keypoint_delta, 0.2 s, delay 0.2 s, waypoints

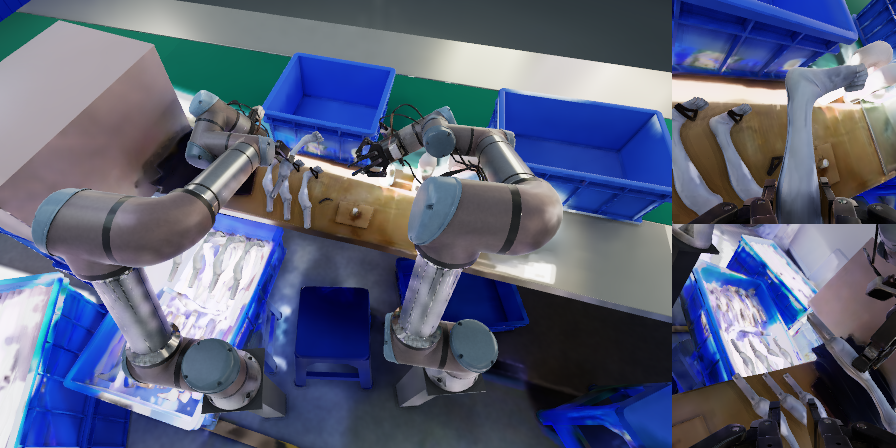R 47 837 733, -84 53 -11, -48 -65 59, 24. L -165 843 779, 63 78 7, 72 -54 -44, 37. Camera 1066, -1 85 53, 100 1 0

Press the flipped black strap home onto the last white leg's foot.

R485527500506504493505511512 L491494504487511503505498468
